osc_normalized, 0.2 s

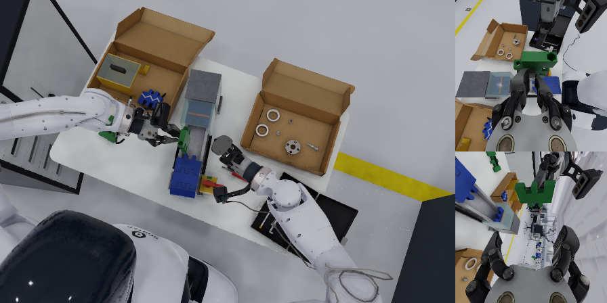R 425 -66 291, 27 95 -17, 11 14 98, 106. L 415 58 288, 15 -88 -46, -98 -17 1, 10. Camera 174 -186 1321, 24 9 -97, 36 -93 1

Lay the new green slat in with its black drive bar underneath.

[-0.004, 0.257, 0.013, 0.084, -0.130, 0.238, -0.99, 0.002, -0.005, 0.003, 0.000, 0.000, 0.000, 1.00]
